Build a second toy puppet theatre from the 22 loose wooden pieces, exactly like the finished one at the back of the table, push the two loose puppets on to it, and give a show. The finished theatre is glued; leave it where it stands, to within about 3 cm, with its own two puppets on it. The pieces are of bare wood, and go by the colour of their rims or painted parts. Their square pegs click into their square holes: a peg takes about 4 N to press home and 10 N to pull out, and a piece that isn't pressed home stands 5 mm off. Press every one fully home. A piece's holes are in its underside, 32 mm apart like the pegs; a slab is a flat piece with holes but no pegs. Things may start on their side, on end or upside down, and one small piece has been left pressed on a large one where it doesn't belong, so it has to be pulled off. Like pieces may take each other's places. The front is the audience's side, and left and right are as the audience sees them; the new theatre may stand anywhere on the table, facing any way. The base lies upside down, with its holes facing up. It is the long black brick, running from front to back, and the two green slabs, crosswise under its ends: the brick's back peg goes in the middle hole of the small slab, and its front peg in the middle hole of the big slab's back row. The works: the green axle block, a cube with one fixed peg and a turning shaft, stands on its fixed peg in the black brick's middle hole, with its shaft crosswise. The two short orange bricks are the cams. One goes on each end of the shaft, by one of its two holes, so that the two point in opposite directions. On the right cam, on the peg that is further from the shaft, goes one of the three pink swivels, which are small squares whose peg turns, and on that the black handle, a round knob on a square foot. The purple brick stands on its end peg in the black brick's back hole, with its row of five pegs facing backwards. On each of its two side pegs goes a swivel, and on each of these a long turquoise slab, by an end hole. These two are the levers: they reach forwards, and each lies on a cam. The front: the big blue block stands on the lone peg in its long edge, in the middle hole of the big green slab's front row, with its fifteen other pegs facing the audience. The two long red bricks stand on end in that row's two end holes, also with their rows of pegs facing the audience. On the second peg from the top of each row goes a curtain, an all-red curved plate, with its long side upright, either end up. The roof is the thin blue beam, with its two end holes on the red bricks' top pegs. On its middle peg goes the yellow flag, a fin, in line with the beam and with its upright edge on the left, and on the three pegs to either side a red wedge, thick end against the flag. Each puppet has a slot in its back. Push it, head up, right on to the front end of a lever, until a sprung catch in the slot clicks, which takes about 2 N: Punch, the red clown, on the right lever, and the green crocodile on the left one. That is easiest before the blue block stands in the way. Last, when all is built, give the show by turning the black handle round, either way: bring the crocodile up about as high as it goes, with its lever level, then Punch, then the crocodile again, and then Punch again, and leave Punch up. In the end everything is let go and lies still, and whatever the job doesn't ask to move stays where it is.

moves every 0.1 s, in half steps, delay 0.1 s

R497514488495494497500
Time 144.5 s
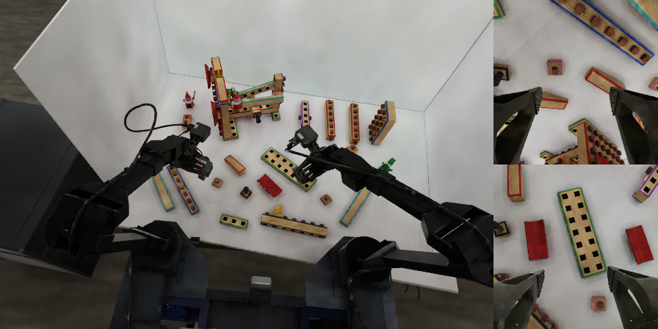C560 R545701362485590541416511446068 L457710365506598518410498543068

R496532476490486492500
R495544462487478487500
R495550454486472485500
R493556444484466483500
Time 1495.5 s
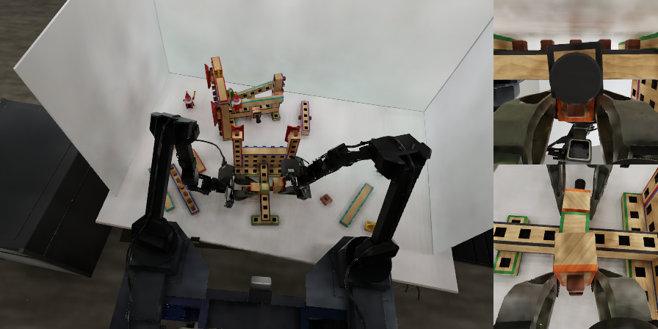C560 R528735359435576498507503400031 L510733360597524497503501600031

R480504474499500506490 L508498492
R480502476499498506490 L508496492
R480502476501498506490 L508498490
R480500478503500505490 L508498492
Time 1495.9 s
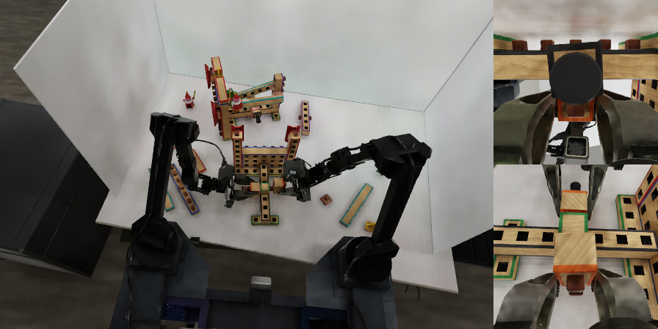C560 R528735359433574503502506400031 L510733360597524497503501600031

R479500480503500505490 L508498490
R479498480495498505490 L508498492
R476496485489496505490 L509498494
R478496485485496506490 L508498492
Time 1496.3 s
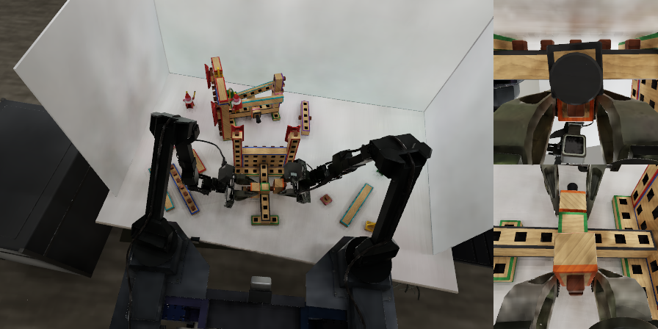C560 R528735359432573506499507400031 L510733360597524497503501600031

R478494485485494506490 L510498489
R476494485485494506490 L508498492
R477492489487496507490 L510498489
R476492485495494505490 L510496491
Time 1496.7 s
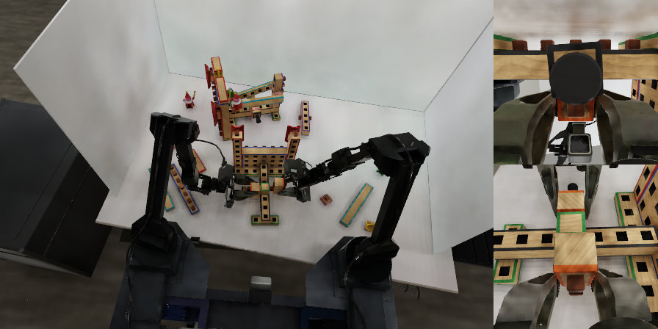C560 R528736359431572501498499400031 L510733360597524497503501600031

R474492484501494504490 L508498490
R472488484507492504490 L508498492
R469488481509492504490 L508498490
R462486478507490504490 L511498487500506500490
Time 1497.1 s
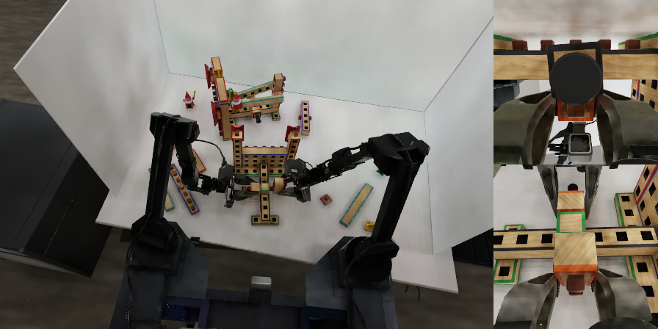C560 R528736359430572502498501400031 L510733360597524497503501600031

R455486476501490506490 L515496484500508500490
R447482473501488506490 L521494483501508498490
R440480473500486508490 L522492480501510498490
R441478475502486508490 L523494482501510498490
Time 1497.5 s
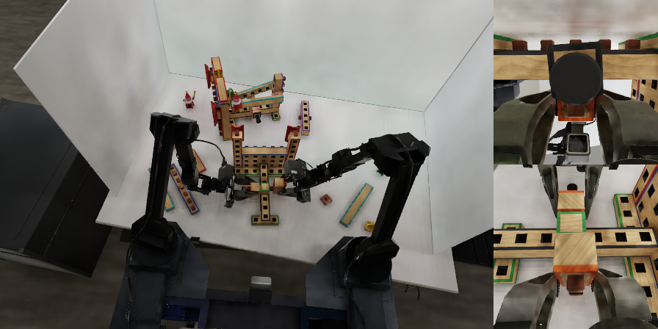C560 R528736359431572503498503400031 L510733360597524497503501600031

R435478470500484510490 L526492478501510498490
R429476469500484510490 L529492475503512497490
R427478468500482510490 L529492475501512498490
R429476469500482510490 L529492475501512498490
R429476469500482510490 L529490475501512498490
R427476470500482510490 L529492475501512498490
R429478467500482510490 L529492475503512497490
R434476472500484510490 L526492478501510498490
R438478473500486508490 L522492480501510498490
R441480475500486508490 L520494481501508498490
R443482476500488508490 L519496483500508498490
R447484475500488508490 L518494488501506498490
R450482479500490508490 L515494486501506498490
R450482479499490506490 L515496486502506500490
R452484480499490506490 L513496487
R457484481499492506490 L510496491
R459484483499492506490 L508496492500504500490
R464486486499494506490 L506496492
R466486487499494506490 L505498497500502500490
R471488488499496504490 L503496497
R473490490 L501498498500500500490
R471488488499496504490
R473490488
R471488490499496504490
R473490488499496504490 L503498495
R473488488
R473490488499496504490
R473490488499496504490 L503498497
R473490488499496504490 L503498497
R473490488499496504490 L501498498
R473490490499496504490 L503500495
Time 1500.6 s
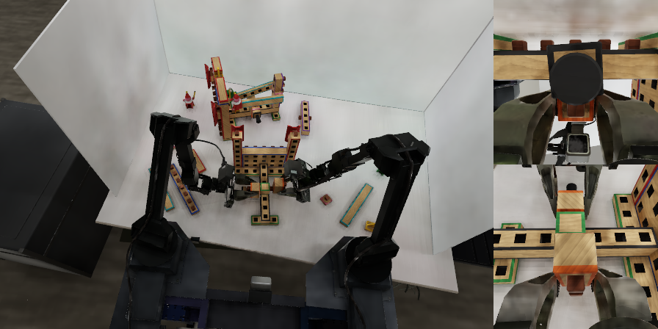C560 R528736359431572504498503400031 L510733360597524497503501600031

R472488486499494504490
R481490490499496502490 L501498498
R491492496500498502490
R498492500502500501490
R502492500
R505494503 L501498498
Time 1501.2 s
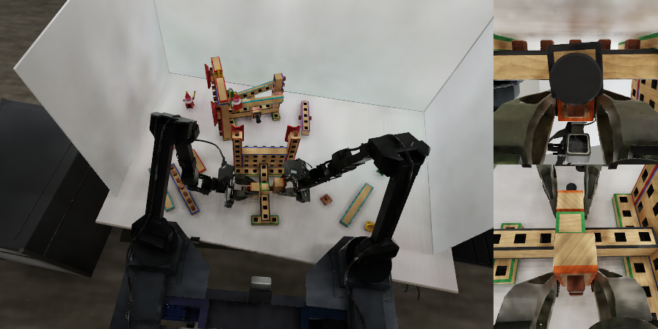C560 R528736359431572504498503400031 L510733360597524497503501600031

R511494502
R515494501 L500498500
R516494498500502500490
R516496496 L499498502
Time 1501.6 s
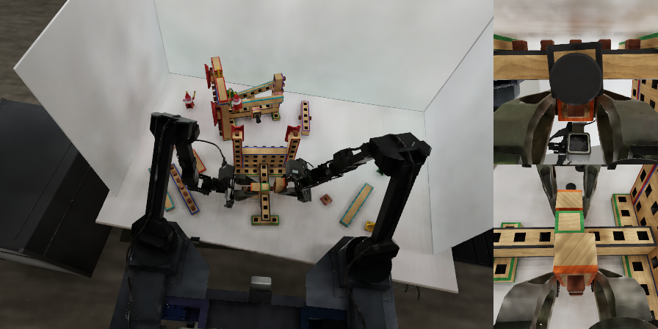C560 R529736360430572504498504400031 L510733360597524497503501600031

R511496495
R507494494
R507496494
R504494489499504496490
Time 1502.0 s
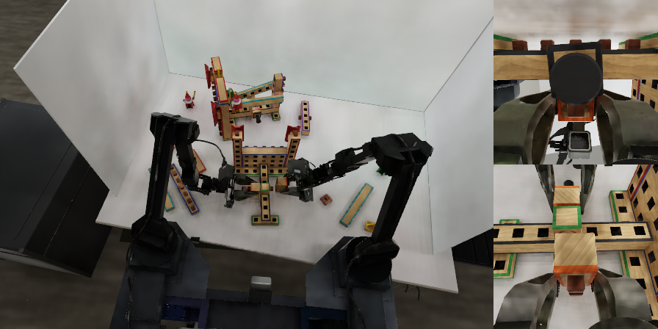C560 R531736360431572505497504400031 L510733360597524497503501600031

R503492485499506494490
R503490487498510492490
R498492484498508492490
R500492482498506492490
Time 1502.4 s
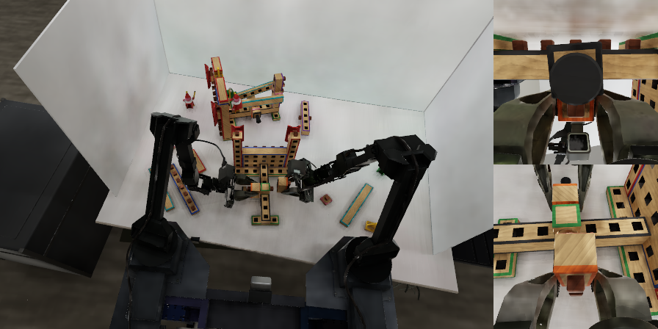C560 R532735360433574508493504400031 L510733360597524496503501600031

R500492482498506490490
R502492483498508490490
R502494483500506492490
R503494485500506492490
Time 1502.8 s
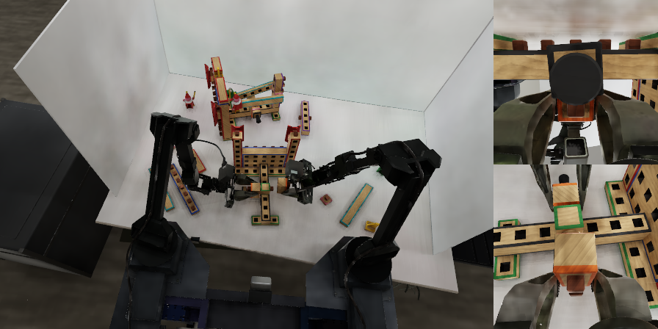C560 R532734358438578510488504401031 L510733360597524496504501600031

R502494483498508490490
R504494483498508490490
R505494485500506492490
R503498485499502494490
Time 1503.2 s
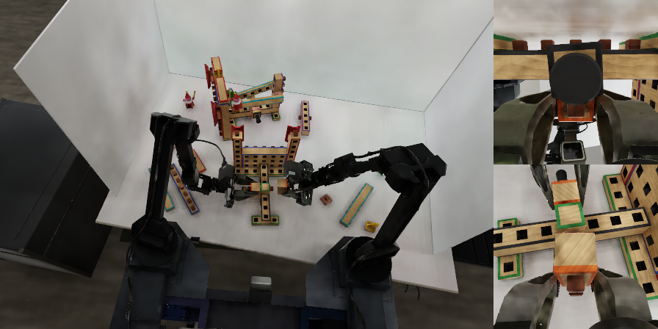C560 R532733357443581513483504402031 L510733360597524496504501600031

R499498488
R500500490
R500500492
R500498492
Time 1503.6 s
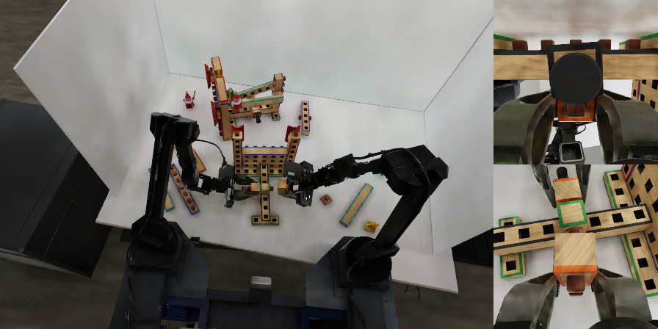C560 R533733356444582513482504402031 L510733360597524496504501600031

R500500492
R500500492
R500500492
R498500492
R498498492
R501498494
R501500494
R500500492
R500500492
R498500492
R501500494
R501500494
R500500492
R499498494
R499498494
R498498492
R499498494
R498500492
R501498494
R501498494
R498500492501500498490
R494502491501502498490
R493502489501502496490
R493502487501502496490
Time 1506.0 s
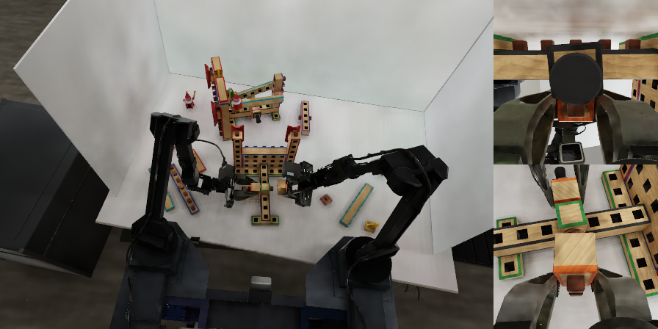C560 R532733356445582515481505402031 L510733360597524496504501600031

R489502490
R492500494
R493498496
R491500496
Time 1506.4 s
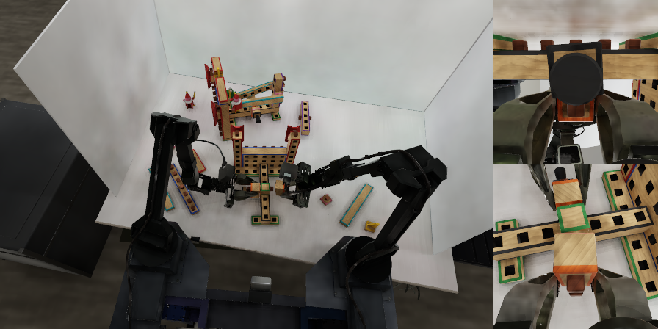C560 R531733356447583516480506402031 L510733360597524496504501600031

R491500498
R487500499
R489500498
R487500499
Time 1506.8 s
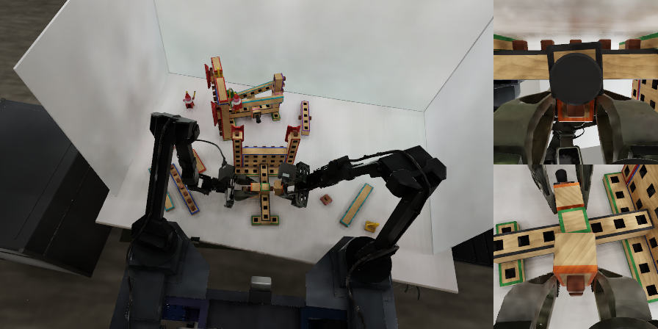C560 R530733356447583516480506402031 L510733360597524496504501600031

R490502500
R489500498
R488502494
R491504496
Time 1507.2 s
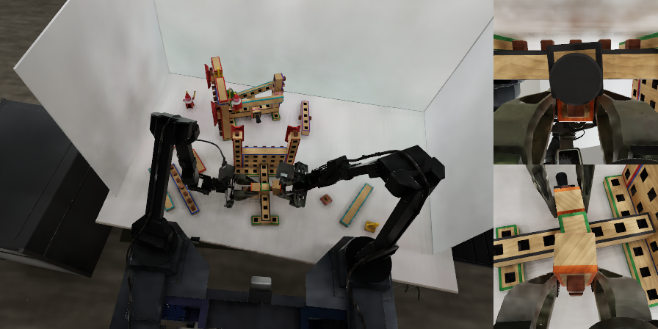C560 R528733356447583516480506402031 L510733360597524496504501600031

R489502498
R500500500
R500500500500500500490
hold
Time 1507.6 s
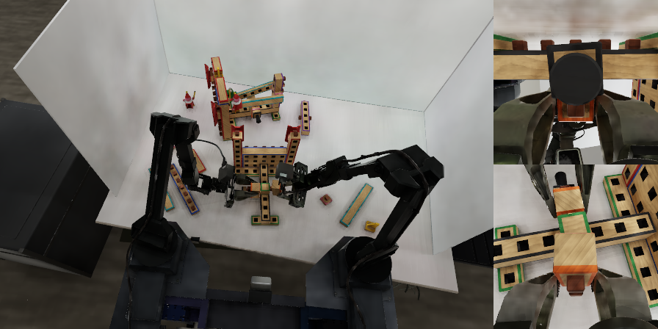C560 R528733356447583516480506402031 L510733360597524496504501600031

hold
hold
R489500496500496502490 L505500495
R479498490499490502490 L510498491500504500490
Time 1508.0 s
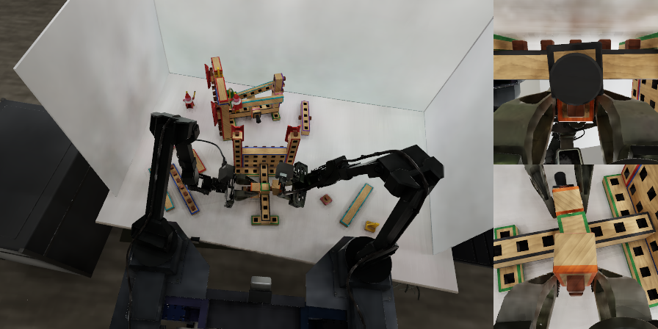C560 R528733356447583516480506402031 L510733360597524496504501600031

R483500496497494503490 L510498491
R491502504 L508498490
R493504506500498502490 L508498492
R492502510 L511498493
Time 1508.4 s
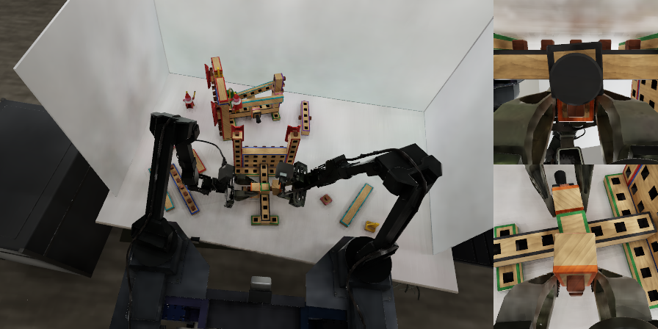C560 R528734357447583515481505402031 L510733360597524497503502600031

R496504507500500502490 L508498490
R496504509 L510498489
R497504513500502500490 L508496492
R501508512 L508498492
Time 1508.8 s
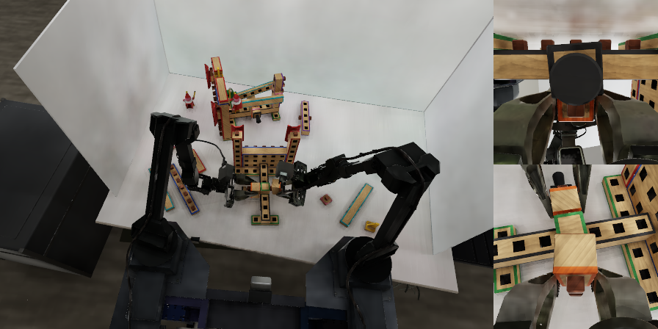C560 R528734357446583515481505402031 L510733360597524497503502600031

R499502515 L508496490
R500496516502504500490 L508498490
R500494516 L508498490
R499488521504504501490 L509496488501506498490
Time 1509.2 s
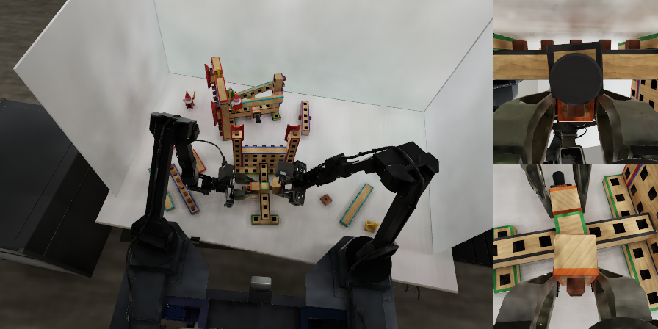C560 R528735358446583515481505402031 L510733360597524497502502600031

R499488521504504501490 L509498488501506498490
R497484523505504503490 L509498486500506498490
R498492511502502501490 L509498486500506498490
R497498503500502500490 L509498486500508498490
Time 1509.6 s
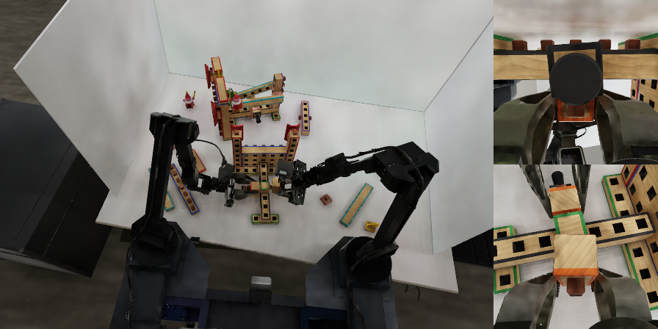C560 R528734358446583515481505402031 L510733361597524498502501600031

R498498500 L509498486500508500490
R496502493500500500490 L509498484500508498490
R495508487498498500490 L511498485501508498490
R495508487 L509498486500506500490
R497512480496496499490 L509498484500508498490
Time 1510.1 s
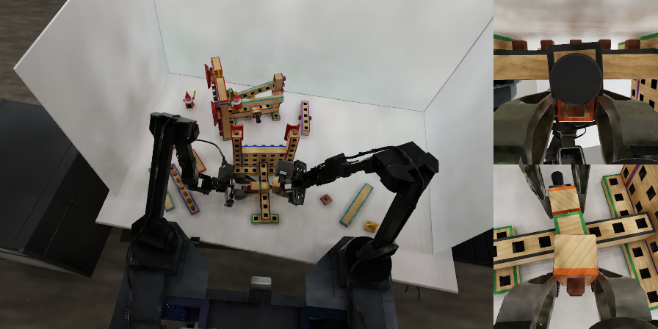C560 R528735358446583515480505402031 L510733361597524498502501600031

R496516476495494497490 L510498483500508498490
R496518472495494497490 L510498483501508498490
R495518470495492497490 L509498484500508498490
R495518470495492497490 L509498486500506498490
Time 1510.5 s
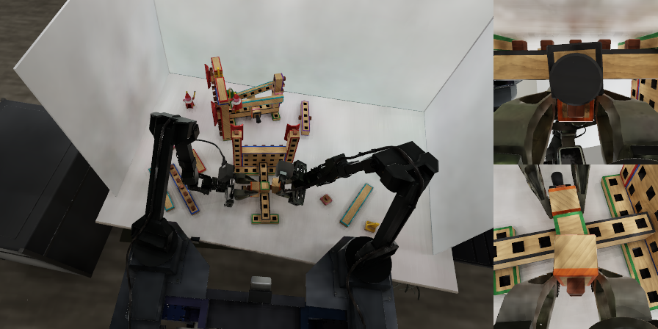C560 R528735358445582516480506402031 L510733361597524498502501600031

R496516474495494497490 L510498483500508498490
R497514478495494497490 L510500483500508498490
R498512482495494497490 L509498486500506498490
R501512485495494497490 L510498483500508498490
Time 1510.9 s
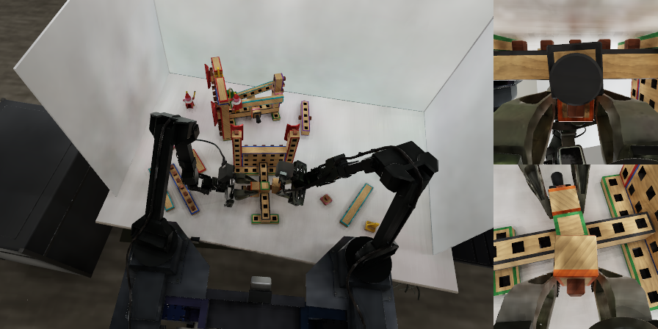C560 R528735358445582516480506402031 L510733361597524498502501600031

R499510488498494499490 L510498483500508498490
R498508492 L509498486500506498490
R502510491 L509498486500506498490
R501508494 L509498484500506498490
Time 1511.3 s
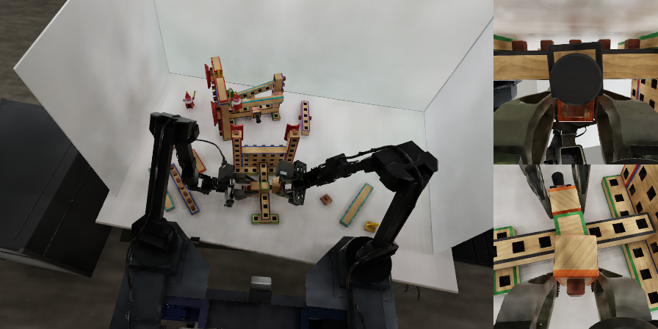C560 R528735358445582515481505402031 L510733361597524498502501600031

R501506498498498499490 L509498484500508498490
R502504501 L509498486500506498490
R503502503500500500490 L510498483500508498490
R500504502501496504490 L509498486500506498490
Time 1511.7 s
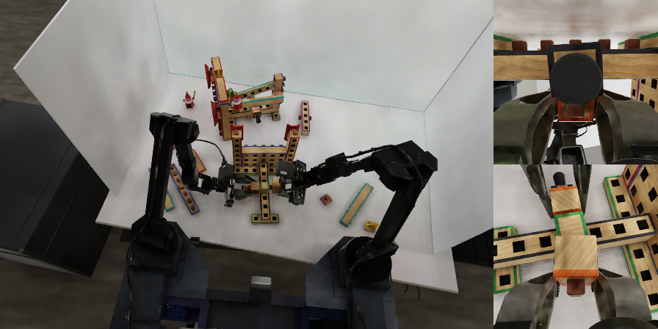C560 R528735358445582514482505402031 L510733361597524498502501600031

R499504502500492508490 L510498483500508498490
R496504499498488511490 L510498483498508499490
R496502501500488510490 L509498484500506498490
R498502500499492506490 L510498481500508498490
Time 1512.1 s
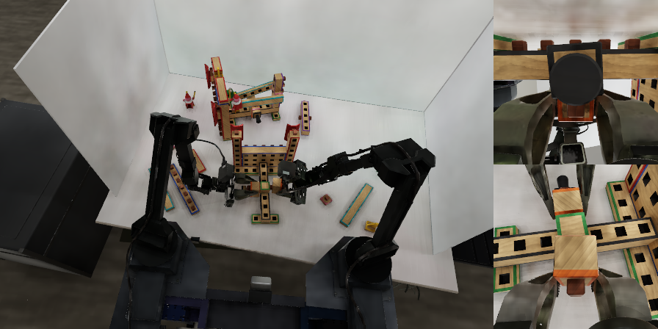C560 R527735359440579512487504401031 L510733361597524498502501600031

L509498486500506498490
L511498485500506498490
L509500484498506499490
L509498486500506498490
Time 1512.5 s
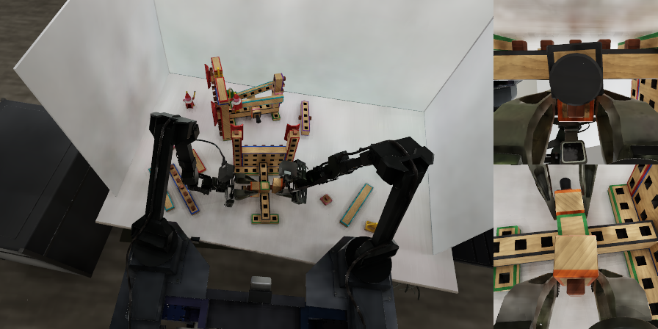C560 R527735359438578510489504401031 L510733361597524498502501600031

L511496485500508498490
L510498483500508498490
R498502499 L509498486500506498490
L509498484500506498490
L509498484500506498490
L509498486500506498490
L509498486500506498490
L510500483500508498490
L509498484500506498490
L509498486500506498490
L510498483498508499490
L509498486500506498490
L510498483500508498490
L509498486500508498490
L509498484500508498490
L509498486500506498490
L511498485500506498490
L509498486500506498490
L509498484500506498490
L509498484500506498490
R495502497501494504490 L510498483500508498490
R495502497500490508490 L509498486500508498490
R494500499502492508490 L509498484500506498490
R494502493503492505490 L509498486500506498490
R493504489503492503490 L509498486500506498490
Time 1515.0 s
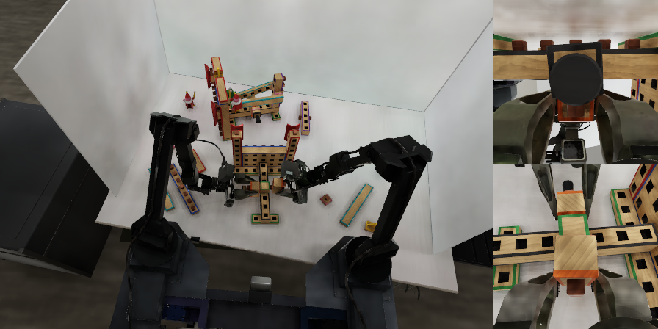C560 R527735359435575509492505400031 L510733361597524498502501600031

R493502489503494505490 L510496483500508498490
R492502485505494505490 L510498483498508499490
R492502485505492505490 L511496485498506499490
R493502487499492502490 L509498486498506499490
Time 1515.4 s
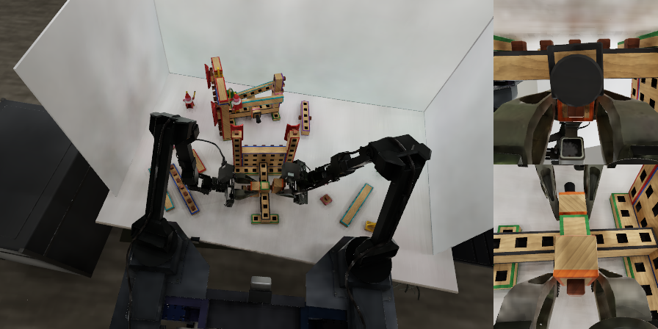C560 R527736359433573510494508401031 L510733361597524498502500600031

R492498492492492502490 L508500482498506499490
R490498492488492503490 L510498483498506499490
R491500490486492503490 L509500486498506499490
R491498490486494503490 L509498486498506499490
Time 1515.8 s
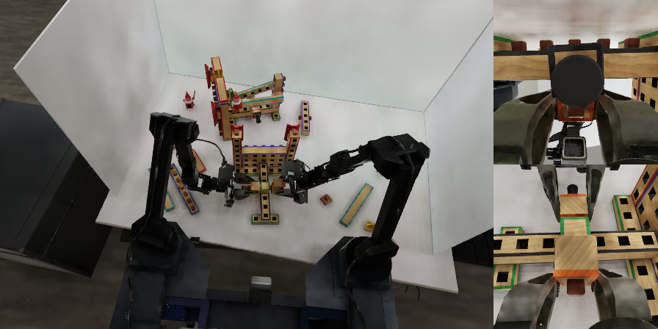C560 R527735359432573506496504400031 L510733361597524498502500600031

R491498490486494503490 L509500486498506499490
R491498486494494501490 L509498488
R488496484502496501490 L509500488502506500490
R486496483506496501490 L509500488502506500490
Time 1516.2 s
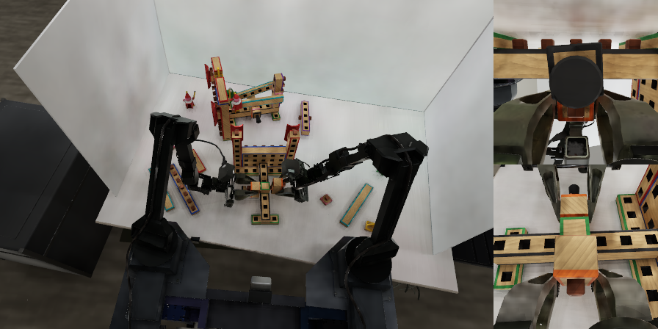C560 R527736359431573501498500400031 L510733361597524498502502600031

R484494485509496502490 L509500486502506500490
R476490483505492503490 L513498485501508498490
R469488483503490503490 L516496482501510498490
R462488480503488503490 L520496479501510498490
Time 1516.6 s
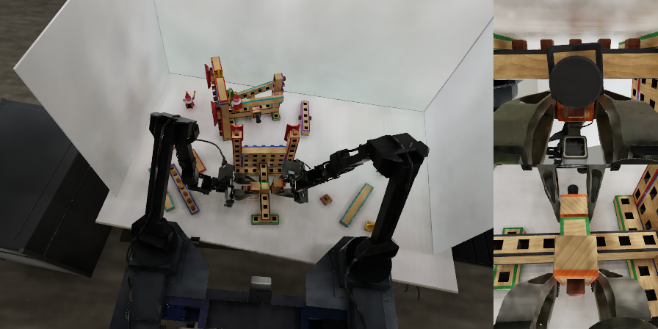C560 R527736359431572505497503400031 L510733361597524498502501600031

R456484477503486505490 L523494476501512498490
R456484477503486505490 L523494474501512498490
R449484475501484506490 L526494471501514498490
R445482474502484508490 L530494468501514498490
R442480472504484507490 L530492470501514496490
R442482472504482507490 L530492470501514496490
R444482472503484505490 L530492470501514496490
R444482472501484506490 L530492468503516495490
R444482472502482508490 L530494468501516498490
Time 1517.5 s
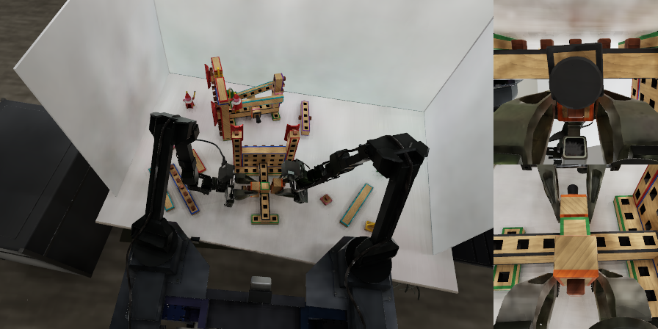C560 R526736359431573505497504400031 L510733361597524498502501600031

R449484473501484506490 L527494473503514497490
R453486476501486506490 L524494472501514498490
R456486477501486506490 L521496475501512498490
R460486479501488506490 L520496479501510498490
R464488480501488504490 L517496477500510498490
R467488483501490504490 L516498480500510498490
R467488481501490504490 L515496478500510498490
R469490483501490504490 L514496482501508498490
R474490486501492504490 L510498483500508498490
R476492487500492502490 L511498485500506498490
R479492490500494502490 L507500486
R483494490 L506500490500504500490
R486494491500496502490 L504500491
R488494494 L502500491
R488494493 L502500491
R490496492 L503500493
R489496490 L504498491
R488494493 L504502491
R490494494 L504500491
R490496492 L502502491
R488494493 L503500493
R490494494 L504502491
R490496492 L503502493
R490494494 L502500491
R490494494 L503498493
R490496492 L504500491
R489496490 L503500493
R488494494 L504500491
R490494494 L504500491
R491494496 L504500493
R488496493 L504500493
R490494494 L504500493
R490496492 L504500493
R490496494 L504502493
R490494494 L504500491
R490494494 L504500493
R488496493 L504500491
R488496493 L504502489
R490496494 L504502491
R490496494 L504500491
R480492492 L509498488
R472490494501494504490 L517496484500506498490
R460486489503490505490 L522496479501510498490
R451484483501486506490 L528494471501514498490
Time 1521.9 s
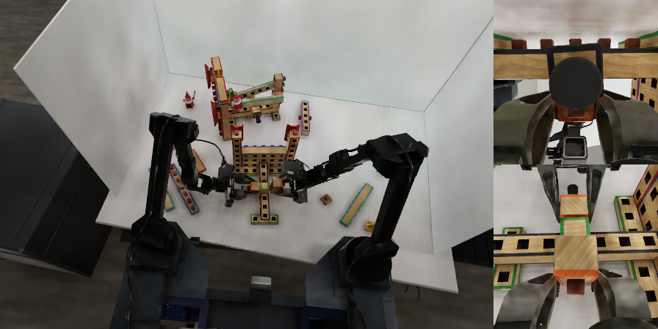C560 R526736359431573505497503400031 L510733361597524498502501600031

R453484482501486506490 L528494469501514498490
R442482479502484508490 L533492466503516495490
R432480475502482510490 L539494458503520495490
R432480473502482510490 L538492458501520496490
